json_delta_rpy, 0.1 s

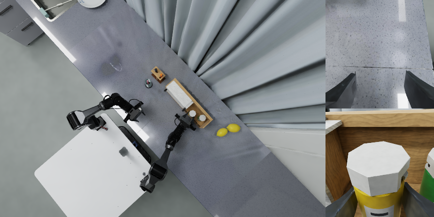R 559 -128 59, 96 17 -22, 18 -98 0, 44. L 283 87 115, 10 -70 -71, -99 -12 -2, 55. Camera 358 -55 1299, 6 7 -100, 75 -66 0

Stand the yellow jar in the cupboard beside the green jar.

{"right": {"position": {"x": 3.9, "y": 0.3, "z": -1.1}, "grip": 0.00}}
